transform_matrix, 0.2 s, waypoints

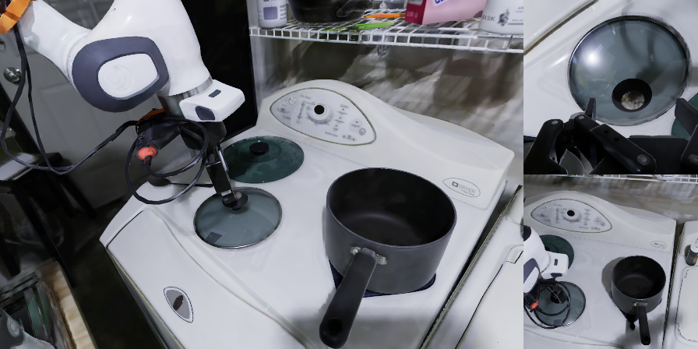R 439 -36 84, 15 -8 -98, 49 87 0, 88. Camera 194 -444 433, 52 64 -57, 73 -68 -8
matrix: -0.860 0.487 0.153 0.439 0.480 0.874 -0.081 -0.036 -0.173 0.004 -0.985 0.084; gripper: 0.088

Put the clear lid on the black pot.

matrix: -0.864 0.482 0.143 0.447 0.475 0.876 -0.083 -0.039 -0.165 -0.004 -0.986 0.056
